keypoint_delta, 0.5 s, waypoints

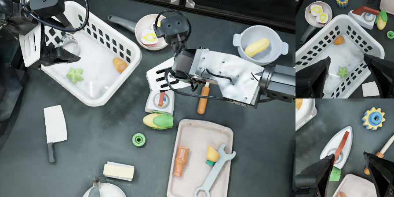R 64 604 249, -12 94 31, 95 1 31, 49. L -161 513 288, 61 78 12, 19 0 -98, 60. Camera 719, 0 95 31, 100 0 0

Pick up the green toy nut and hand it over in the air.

R406522367513508497527504477 L500500500501500496499500504
